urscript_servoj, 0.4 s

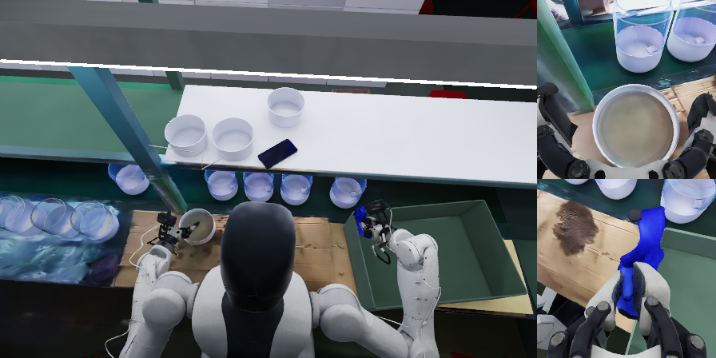R joints -122 -32 158 -127 8 -10 81, 325 -383 352, 58 40 -71, 42 -89 -15, 10. L joints 127 -70 -115 -125 58 -22 -11, 359 345 214, 94 -25 -25, -25 -97 1, 120. Camera -93 -46 1404, 49 3 -87, 7 -100 0
servoj([-2.1366, -0.5619, 2.7507, -2.2135, 0.1373, -0.1821, 1.4087]) # right
rq_move(235) # right
servoj([2.2126, -1.2211, -2.0008, -2.1848, 1.0183, -0.3841, -0.1848]) # left
rq_move(0) # left

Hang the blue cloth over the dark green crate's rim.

servoj([-2.1708, -0.6009, 2.7709, -2.1529, 0.0537, -0.1816, 1.3950]) # right
rq_move(255) # right
